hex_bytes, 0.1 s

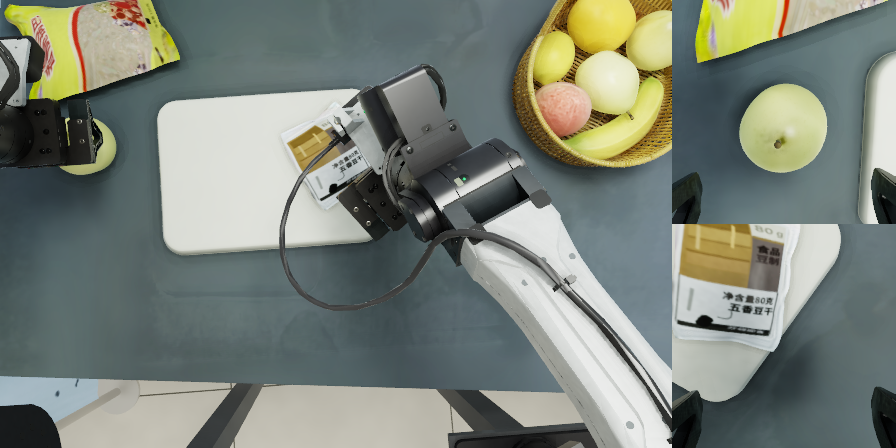R 79 598 117, -9 96 26, 74 -11 66, 97. L -321 588 151, -1 98 19, 100 -1 8, 98. Camera 703, 2 100 9, 100 -2 0

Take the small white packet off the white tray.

85F7C68567F387984C001800800800800800800000
